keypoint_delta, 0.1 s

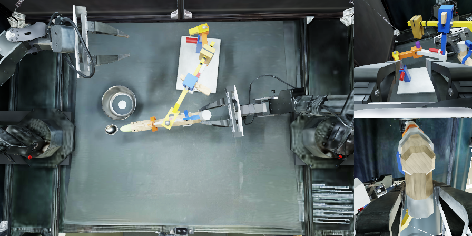R 58 717 63, -99 4 -14, 14 -1 -99, 28. L -138 553 215, 95 29 5, -3 25 -97, 36. Camera 855, -2 100 8, 100 2 0

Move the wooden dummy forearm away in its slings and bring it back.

R493480500505513489494514544 L500500500500501496500498504
